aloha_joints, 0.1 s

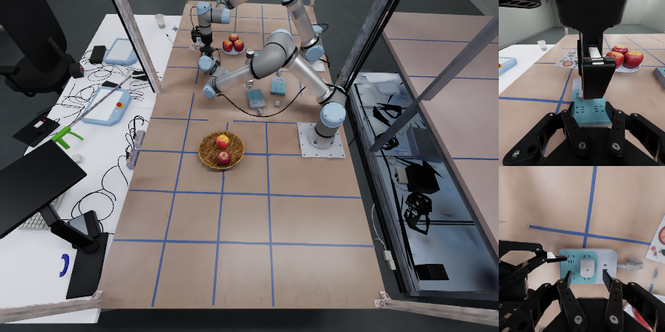R joints 88 -54 81 -118 -90 -10, 705 -260 78, 0 0 -100, 15 -99 0, 68. L joints -108 -146 -70 -26 41 55, 696 -209 67, 6 -81 -58, -100 -8 0, 68. Camera 445 1128 1024, -3 -49 -87, -100 -1 4
[-1.893, -2.556, -1.215, -0.448, 0.720, 0.952, 0.77, 1.538, -0.942, 1.413, -2.063, -1.576, -0.176, 0.77]

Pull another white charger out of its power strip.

[-1.903, -2.585, -1.190, -0.435, 0.725, 0.937, 0.78, 1.535, -0.928, 1.422, -2.086, -1.576, -0.179, 0.77]
